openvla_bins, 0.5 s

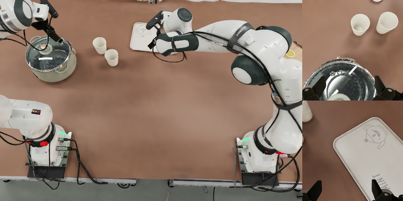R 20 -332 1304, -36 9 93, 65 -69 32, 89. L -478 -329 1171, 25 25 94, 61 71 -35, 89. Camera 1180, 2 -41 -91

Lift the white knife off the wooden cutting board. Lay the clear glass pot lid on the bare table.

184 119 133 121 138 132 255 83 148 112 123 99 75 255
